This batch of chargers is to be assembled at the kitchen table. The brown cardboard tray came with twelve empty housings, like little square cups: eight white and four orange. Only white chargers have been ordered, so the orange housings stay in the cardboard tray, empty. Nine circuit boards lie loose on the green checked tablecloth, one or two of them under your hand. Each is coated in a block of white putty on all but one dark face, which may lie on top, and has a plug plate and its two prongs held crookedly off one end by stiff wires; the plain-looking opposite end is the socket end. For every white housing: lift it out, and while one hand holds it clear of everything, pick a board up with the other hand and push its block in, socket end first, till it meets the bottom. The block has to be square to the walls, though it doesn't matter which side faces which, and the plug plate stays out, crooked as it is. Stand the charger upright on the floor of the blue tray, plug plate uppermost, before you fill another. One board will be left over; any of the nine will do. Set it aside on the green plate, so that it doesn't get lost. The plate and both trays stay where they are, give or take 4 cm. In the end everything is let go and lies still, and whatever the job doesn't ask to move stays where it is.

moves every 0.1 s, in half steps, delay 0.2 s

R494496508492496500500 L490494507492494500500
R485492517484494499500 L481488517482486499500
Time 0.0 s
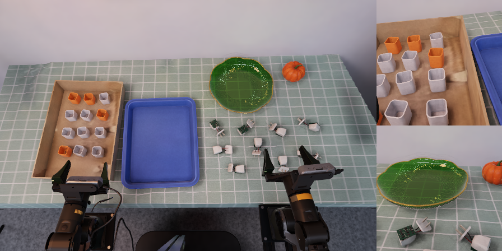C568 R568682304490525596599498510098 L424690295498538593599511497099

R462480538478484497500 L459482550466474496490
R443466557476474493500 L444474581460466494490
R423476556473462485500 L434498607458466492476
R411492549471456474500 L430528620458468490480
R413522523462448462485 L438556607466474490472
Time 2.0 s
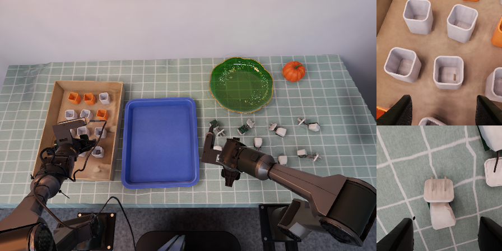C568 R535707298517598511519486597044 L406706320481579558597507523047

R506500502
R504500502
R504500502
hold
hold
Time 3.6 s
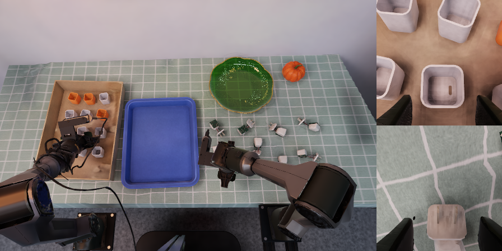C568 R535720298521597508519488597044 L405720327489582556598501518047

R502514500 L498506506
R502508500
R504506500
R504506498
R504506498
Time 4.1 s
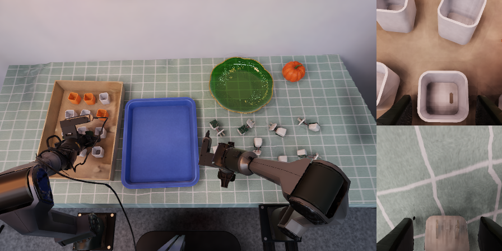C568 R535722299520598508519488597044 L405721328490582556598500518047

R502504500
hold
L500500498500500500460
L500500498500500502460
L500500498500500502469
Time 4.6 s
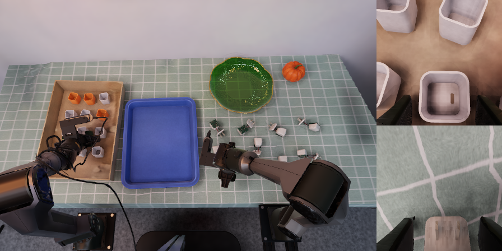C568 R535722299520598508521488597044 L405721328490582556598500518031

L500500498500500500470
L502502498500500500470
hold
hold
hold
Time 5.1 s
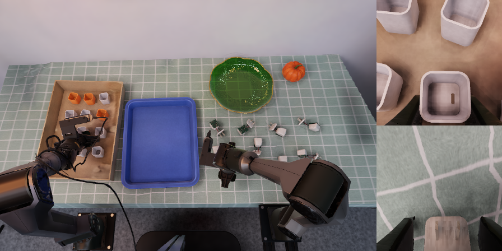C568 R535722299520598508521488597044 L404721328489581557598501518031

hold
hold
hold
hold
hold
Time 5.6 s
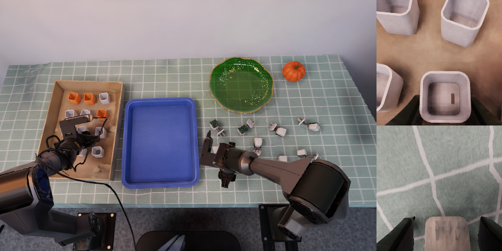C568 R535722299520598508521488597044 L404721328489582557598501518031

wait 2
R498500500 L500482500
R496498500 L500466500
R496498500500500500460 L506440498510500505490
R496500500500500500460 L510418499517502511490
R496500500502500500471 L534412492523516515490
R494498500502500500471 L557422479521526515490
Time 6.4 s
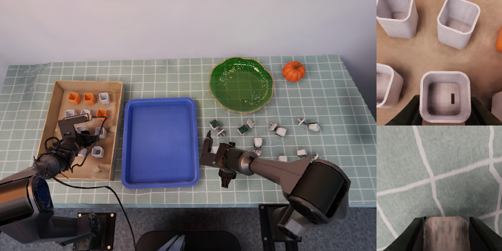C568 R535722299520598508521488597029 L406714328488578561598501518031

R496498500500500500471 L586438468519540519490
L604448463519552523490
R496478502 L614460460521560521490
R494456502 L616468460525562513490
R472424501493504518490 L622474462528564507490
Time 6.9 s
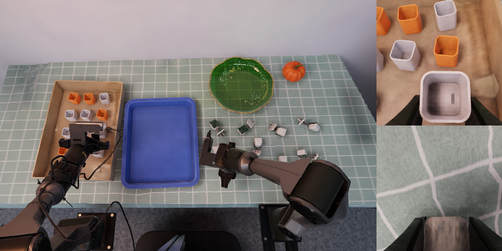C568 R535721299519598509521487597029 L426701322502566575598513485031

R454400498486508535490 L630474465530568504490
R430392496477510553490 L632478465528568499490
R418392496473508563490 L632480463526570495490
R408396493472500569490 L634486461520570491490
R402396493474494573490 L636492459515570489490
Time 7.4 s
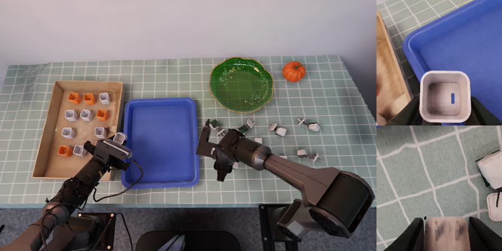C568 R524704300495600500528501596029 L449697315535553577584520449031

R398398495480488577490 L635500455507568484490
R396398497484486579490 L631502455505566482490
R394398496488484581490 L618500462503558480490
R394398498492484582490 L606494469503552478490
R400410499496486574490 L581492480501540482490
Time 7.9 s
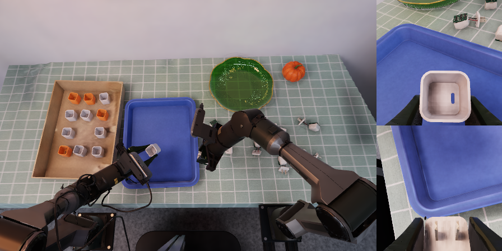C568 R502684300443580483512528595029 L478700305574544551551513415031

R408420499498488568490 L561492485501530484490
R426442500499492554490 L536492492503518490490
R440460499500494542490 L520492497502510494490
R456490494501494524490 L510492501502506498490
R466512490499496514490 L508494502
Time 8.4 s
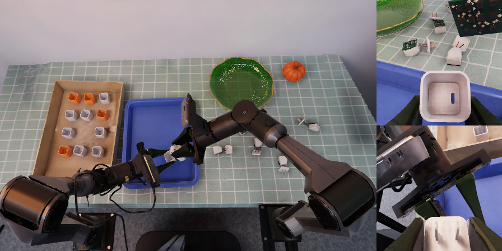C568 R486673301418553479495531595029 L486699303584538539538509408031

R480514493500498506490 L508494502
R490508497 L506494504
R494498498 L504496502
R496496498
R496496498
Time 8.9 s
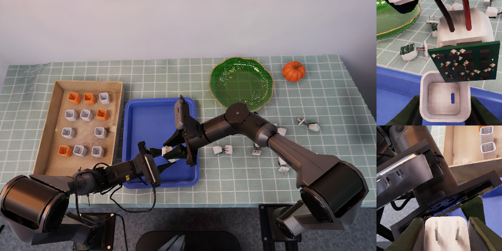C568 R483676300417551477493530595029 L487699303585538538537509408031

R498496500
hold
hold
hold
hold
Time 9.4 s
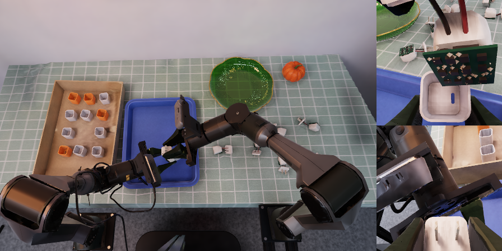C568 R483675300416550478493530595029 L487699303585538537537509407031

R492512502
R484522503498500504490
R484524505
R486520505
R494514506
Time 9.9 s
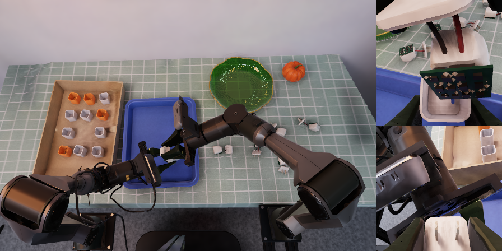C568 R481678301416549477492532595029 L487699303585538537537509407031

R500510506
R504508508
R506508508
R507506510
R509504513
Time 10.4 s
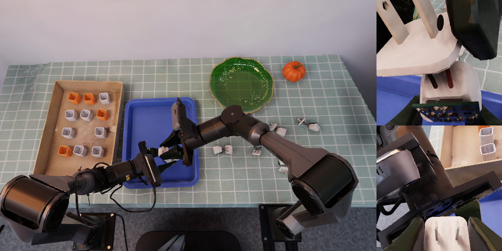C568 R480680301416549477492531595029 L487699303585538537537509407031

R507500512
R507498510
R508496508
R508492508
R507492510
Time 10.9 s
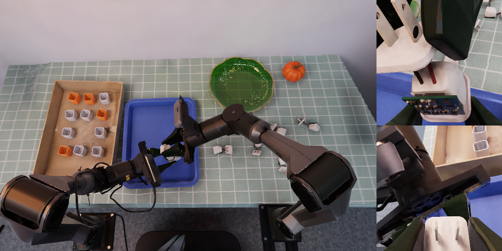C568 R482681304415549478494532595029 L487699303585538537537509407031

R507492510
R506494506506496498490
R506498504510494497490
R504502500516494493490
R504506498520492491490
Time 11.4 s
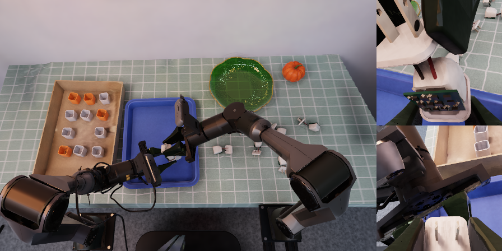C568 R482681304416549477492532595029 L487699303585538537537509407031

R502508496525492489490
R498506494525492489490
R496504492527492489490
R496506492527492487490
R498506492527490487490
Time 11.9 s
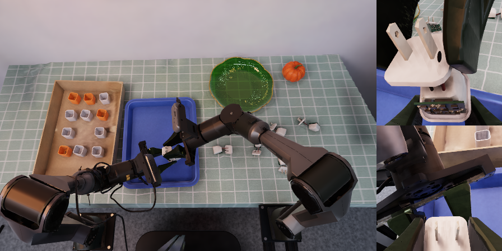C568 R482684302421558480489519598029 L488699303585538537536509407031

R500508492527490487490
R500504496518494491490
R502500498510498495490
R502496502506500498490
R502494502
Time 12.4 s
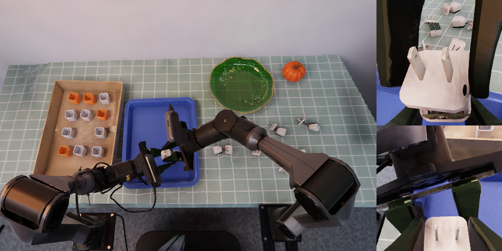C568 R482686300426565483485508598029 L487699303585538537536509407031

R502494502
R502494502
R502496502
hold
hold
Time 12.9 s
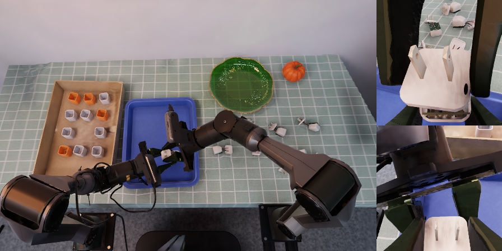C568 R482686300426565484485507599029 L487699303585538537536509407031

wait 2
R504510502502498498490
R510520505506496496490
R512526505506496496490
R514530505
R510522505
R506516506
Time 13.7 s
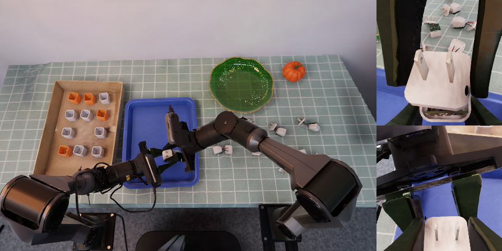C568 R483688300427567485482503598029 L488699303585538537536509407031

R502512504
R502510504
R502510502
R502508504
R502508502498502500514
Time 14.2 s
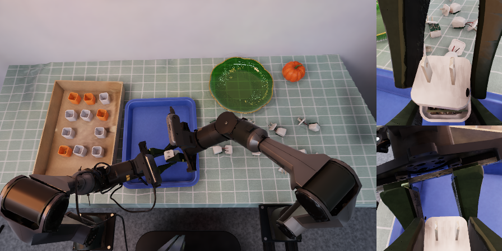C568 R484689301428567485482503598029 L488699303585538537536509407031

R500506502498502500512
R500506500500500498510
hold
hold
hold
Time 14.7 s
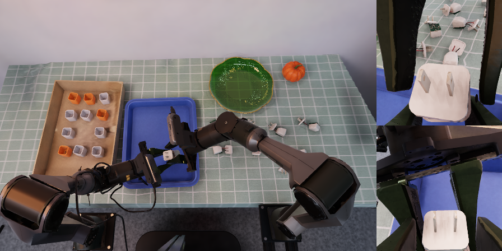C568 R484690301427567485483504598040 L487699303585538537536509407031

hold
hold
hold
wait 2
R514484503
R528472507
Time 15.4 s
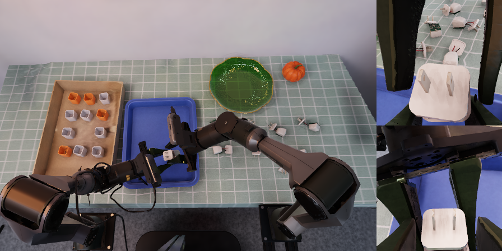C568 R484690301428568485483504599041 L487699303585538537536509407031

R547464512498506500500 L499502518496494506490
R561462515494510498500 L500504534491488512490
R581488526487526487500 L498508568477470523490
R596516535481542477500 L497512592466456530490
R604542543475554471500 L492516610458440532490
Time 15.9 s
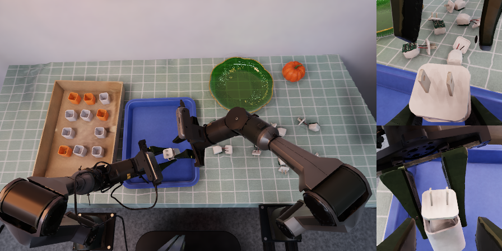C568 R493685306429569490491505599041 L488699307581544540541507409031

R604554549476562469500 L488518614454428530490
R601562555477566471500 L488520610457420526490
R599564557479568471500 L486526605459414524490
R597566559481568473500 L485536587463418520490
R564546539487546483500 L487530561475434515490
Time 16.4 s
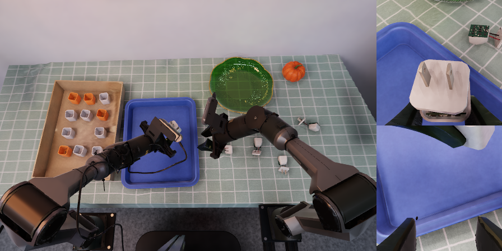C568 R515697317446584506539519590041 L487702331543572555581496442031

R566550537487546483500 L487528563481430513490
R564552537487546483500 L488530571489426515490
R570558540487550483500 L488536577491420516490
R558548533491540487500 L485550557493434512490
R545536524493530490500 L484558539497452510490
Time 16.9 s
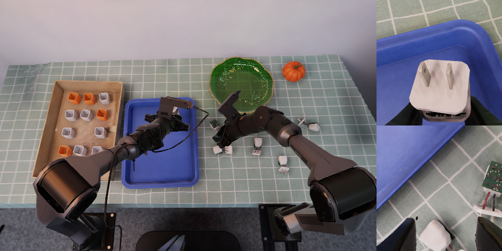C568 R528707325460590514569520569041 L486709345508581558599498488031

R527522513496516494500 L487556519500472508490
R516512505498508496500 L491546512502486506490
R508506502 L494534508504494506490
R506504500 L496530508504498506490
R506504500 L498520504
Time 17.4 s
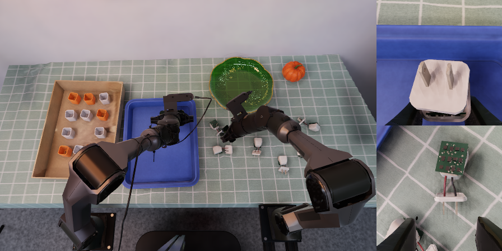C568 R532710328464592516576519562041 L485719348498582558600500505031

R506504500 L498514502
R504504500 L498508500
R504504498 L496506500
L496506500
L496506500
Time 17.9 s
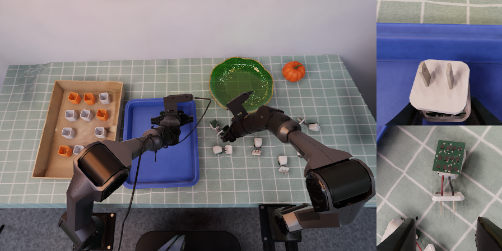C568 R533710328464592516576519562041 L485720349497581558600500505031

L498506500500500504522
L498504500500500502522
L498500500500498502518
hold
hold
